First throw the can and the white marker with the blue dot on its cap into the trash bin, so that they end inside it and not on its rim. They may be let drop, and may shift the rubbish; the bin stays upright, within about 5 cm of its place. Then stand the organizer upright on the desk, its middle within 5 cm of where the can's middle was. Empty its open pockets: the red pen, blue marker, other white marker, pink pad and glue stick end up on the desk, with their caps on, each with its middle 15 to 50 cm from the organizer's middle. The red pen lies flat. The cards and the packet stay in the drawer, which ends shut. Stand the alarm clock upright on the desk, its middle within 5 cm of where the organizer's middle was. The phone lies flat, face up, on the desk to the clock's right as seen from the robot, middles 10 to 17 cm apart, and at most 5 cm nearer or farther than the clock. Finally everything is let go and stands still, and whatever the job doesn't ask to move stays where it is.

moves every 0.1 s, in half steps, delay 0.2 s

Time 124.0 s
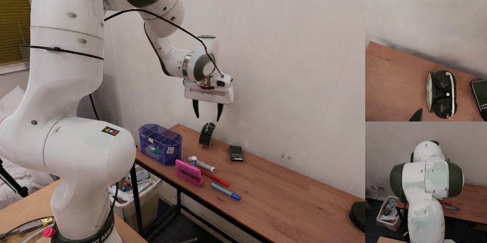C529 R530615463507598517593500462083e468491373

hold
hold
hold
hold
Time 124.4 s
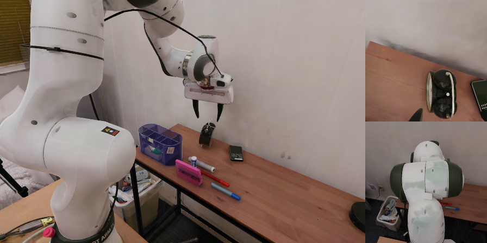C529 R530615463507598517593500462083e468491373

hold
hold
hold
hold
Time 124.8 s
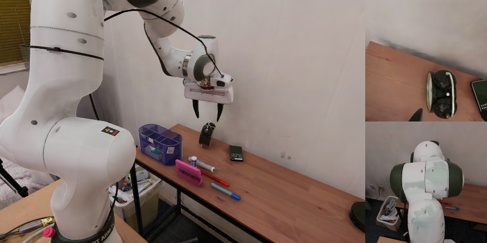C529 R530615463507598517593500462083e468491373

done
